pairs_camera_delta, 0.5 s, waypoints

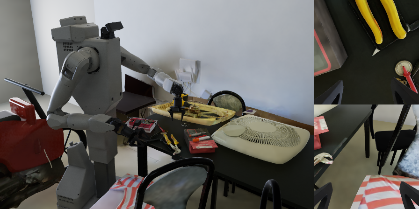R -69 222 1637, 87 47 -16, -34 34 -87, 89. L 140 106 1949, -3 99 17, -97 -7 21, 61. Camera 907, 0 -94 -34

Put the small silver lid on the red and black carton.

R: position x=+2 y=-1 z=+0 grip=+1 | L: position x=-42 y=+6 z=+33 rotation rx=-1.9 ry=-11.5 rz=-3.8 grip=+1
